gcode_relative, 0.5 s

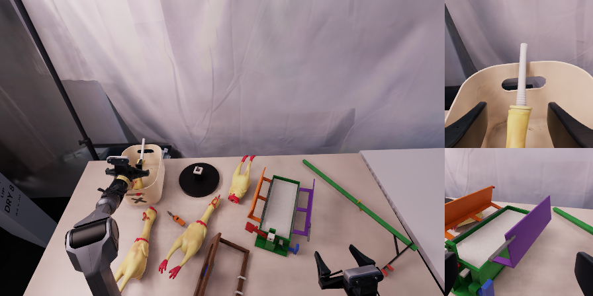R 179 -270 198, 97 12 -21, 13 -99 3, 100. L 587 415 165, 96 -2 -27, -4 -100 -6, 54. Camera -63 51 894, 70 -1 -71, -3 -100 -2

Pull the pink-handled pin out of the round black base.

T2 G91 G1 X-28.1 Y-12.4 Z46.7 A0.3 B-0.4 C-1.6 S30.2
